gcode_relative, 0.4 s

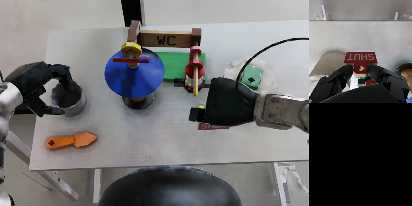R 290 -98 125, 26 2 -97, -4 100 1, 25, tips -14 71 130, -15 104 129, -50 44 61. L 330 217 120, -23 -66 -71, 94 -33 1, 36, tips 28 63 122, 32 107 128, 53 42 46. Camera -8 5 766, 46 3 -89, 1 -100 -3

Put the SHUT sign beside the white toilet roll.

T1 G91 G1 X-8.1 Y-48.2 Z-24.2 A-0.4 B-0.5 C4.1 S0.0
T2 G91 G1 X0.0 Y0.0 Z0.0 A0.0 B0.0 C0.0 S42.8
